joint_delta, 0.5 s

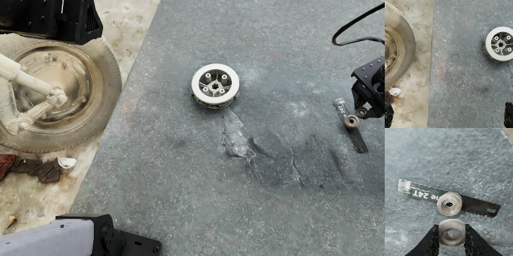R joints 1 111 84 -64 0 50, 358 -213 68, -1 0 -100, -77 -64 1, 24. L joints 12 77 99 -85 6 10, 273 263 311, 46 0 -89, 1 -100 0, 94. Camera 53 0 568, 37 20 -91, 24 -96 -11

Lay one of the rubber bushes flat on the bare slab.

R580589577513501365496
